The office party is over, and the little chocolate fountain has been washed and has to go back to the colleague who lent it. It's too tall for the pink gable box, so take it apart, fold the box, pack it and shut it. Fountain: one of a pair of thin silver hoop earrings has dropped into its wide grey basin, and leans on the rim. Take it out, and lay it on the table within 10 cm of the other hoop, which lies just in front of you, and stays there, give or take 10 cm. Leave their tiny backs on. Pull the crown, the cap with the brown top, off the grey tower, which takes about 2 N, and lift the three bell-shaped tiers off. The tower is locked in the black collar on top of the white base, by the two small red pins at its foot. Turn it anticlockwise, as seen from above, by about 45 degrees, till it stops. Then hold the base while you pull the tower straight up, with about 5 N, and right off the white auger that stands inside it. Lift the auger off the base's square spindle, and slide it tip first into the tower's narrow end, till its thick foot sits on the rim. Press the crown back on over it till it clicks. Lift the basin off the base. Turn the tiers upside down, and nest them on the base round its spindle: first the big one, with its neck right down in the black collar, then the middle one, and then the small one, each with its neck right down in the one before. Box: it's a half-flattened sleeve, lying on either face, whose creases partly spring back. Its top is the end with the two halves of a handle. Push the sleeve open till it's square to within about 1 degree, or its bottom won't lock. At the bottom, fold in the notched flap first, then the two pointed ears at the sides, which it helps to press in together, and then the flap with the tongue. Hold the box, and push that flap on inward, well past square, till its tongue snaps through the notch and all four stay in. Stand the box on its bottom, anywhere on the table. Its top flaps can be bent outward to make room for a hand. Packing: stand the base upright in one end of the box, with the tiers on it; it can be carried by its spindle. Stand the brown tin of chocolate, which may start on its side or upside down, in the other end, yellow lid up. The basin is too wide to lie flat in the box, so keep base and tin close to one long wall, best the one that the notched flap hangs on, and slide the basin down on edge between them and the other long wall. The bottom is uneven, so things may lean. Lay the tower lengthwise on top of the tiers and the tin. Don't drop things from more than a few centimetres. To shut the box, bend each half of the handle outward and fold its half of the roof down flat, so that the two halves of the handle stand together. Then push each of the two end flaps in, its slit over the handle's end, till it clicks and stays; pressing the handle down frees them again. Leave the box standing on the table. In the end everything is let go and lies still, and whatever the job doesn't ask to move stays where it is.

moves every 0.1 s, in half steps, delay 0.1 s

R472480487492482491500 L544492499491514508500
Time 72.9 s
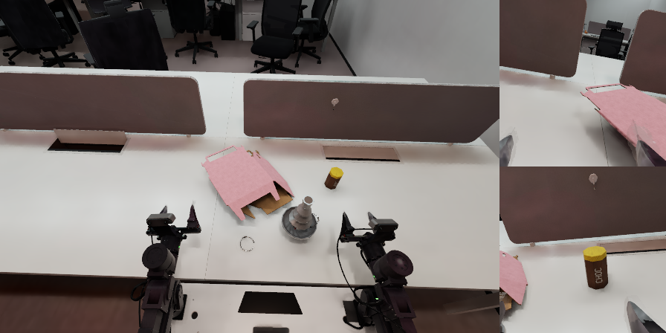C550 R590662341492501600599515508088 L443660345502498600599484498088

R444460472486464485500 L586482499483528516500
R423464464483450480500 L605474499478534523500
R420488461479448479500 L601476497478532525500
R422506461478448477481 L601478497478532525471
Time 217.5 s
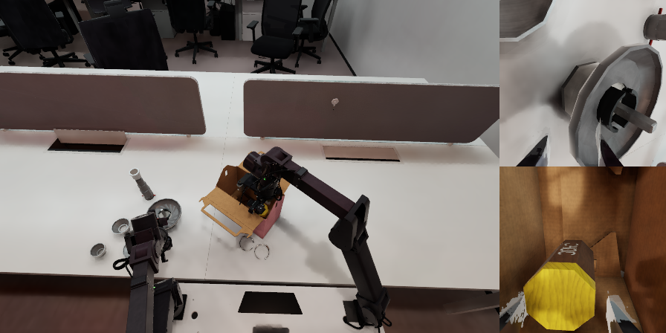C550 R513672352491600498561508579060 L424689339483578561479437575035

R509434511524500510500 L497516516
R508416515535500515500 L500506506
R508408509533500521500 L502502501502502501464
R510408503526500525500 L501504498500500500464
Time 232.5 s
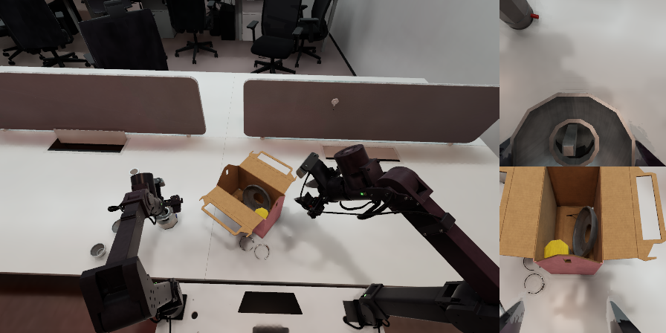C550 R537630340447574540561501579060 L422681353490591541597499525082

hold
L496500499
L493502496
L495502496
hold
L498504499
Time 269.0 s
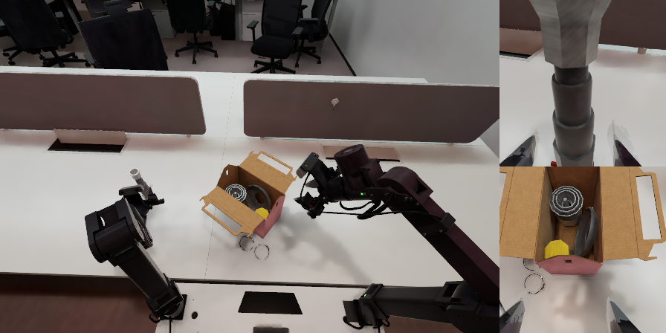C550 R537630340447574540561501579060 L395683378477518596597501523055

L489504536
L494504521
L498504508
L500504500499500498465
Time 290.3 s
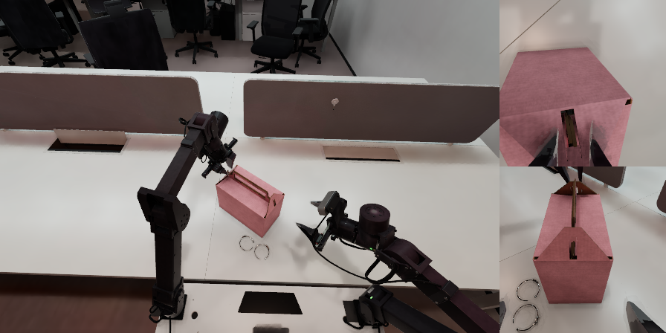C550 R542647333427537557562501579087 L480655381525596511561475576023

L441472543515512477500
L454460542526520464500
L467456540532526457500
L470452537535528454540
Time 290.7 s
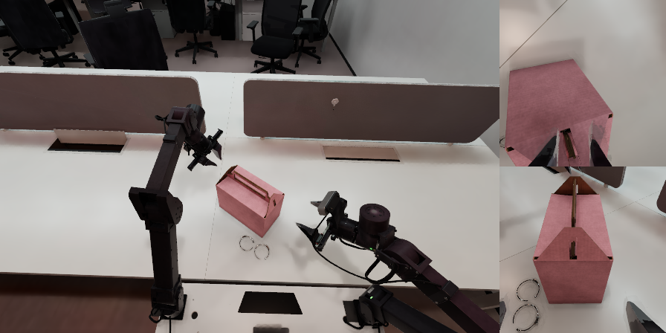C550 R542647333427537557562501579087 L470650389549586517560453565029

L471446535537528453540
L482462524526518470540
L494482513514510488533
L502492507507504498521
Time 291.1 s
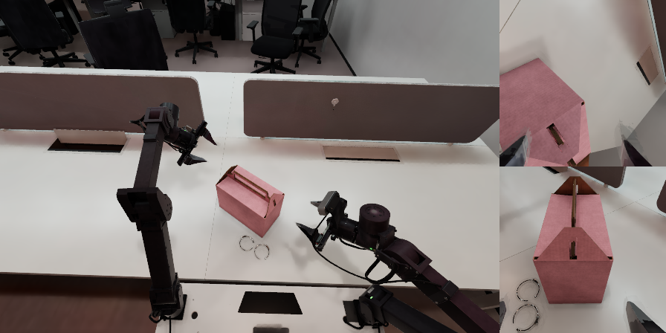C550 R542647333427537557562501579087 L466646392563574522556437554079

L501492504506502500509
L499494504
L497494503
L497494503
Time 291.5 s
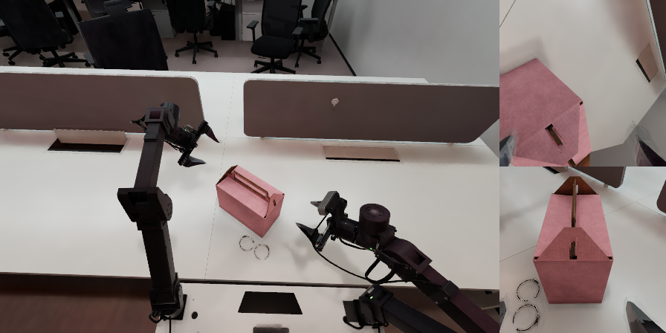C550 R542647333427537557562501579087 L467646392564574522556436553087

L499494502
L499494502
L500496500
hold
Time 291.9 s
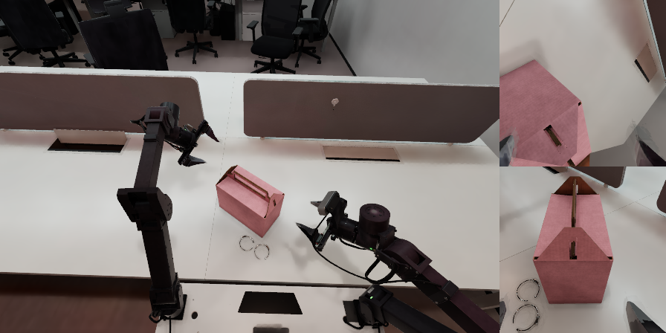C550 R542647333427537557562501579087 L467645393564574523556435551087

hold
hold
hold
hold
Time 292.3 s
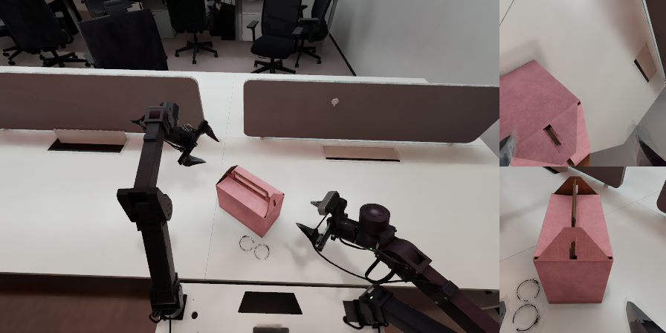C550 R542647333427537557562501579087 L467645393564573523556435551087

hold
hold
hold
hold
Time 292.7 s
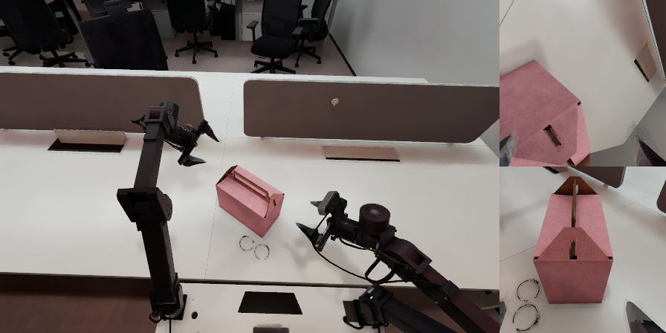C550 R542647333427537557562501579087 L467645393564574523556435551087

hold
hold
hold
hold
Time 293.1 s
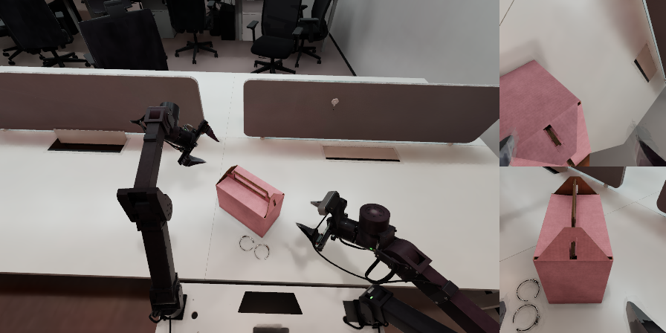C550 R542647333427537557562501579087 L467645393564574523556435551087

done
